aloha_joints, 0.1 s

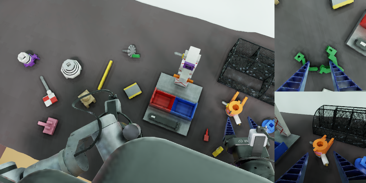R joints 5 -38 25 -96 -39 -2 -101, 411 -208 58, 87 36 -33, 39 -92 1, 62. L joints -2 17 -39 -122 -2 97 16, 241 114 18, 27 5 -96, 51 -85 11, 51. Camera 114 21 892, 30 12 -95, 36 -93 0
[-0.043, 0.300, -0.673, -2.134, -0.037, 1.691, 0.276, 0.49, 0.087, -0.658, 0.441, -1.675, -0.673, -0.027, -1.754, 0.60]

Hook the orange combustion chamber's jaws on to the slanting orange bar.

[-0.043, 0.300, -0.673, -2.134, -0.037, 1.691, 0.276, 0.50, 0.087, -0.658, 0.441, -1.675, -0.673, -0.027, -1.754, 0.60]
